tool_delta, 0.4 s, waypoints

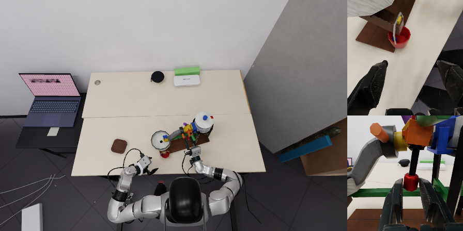R 73 967 321, -33 -15 93, 94 3 34, 23. L -129 1019 188, 67 62 41, 57 -8 -82, 70. Camera 1116, -1 90 44, 100 1 0

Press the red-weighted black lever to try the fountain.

R501514501497500490512 L500500501500500500501
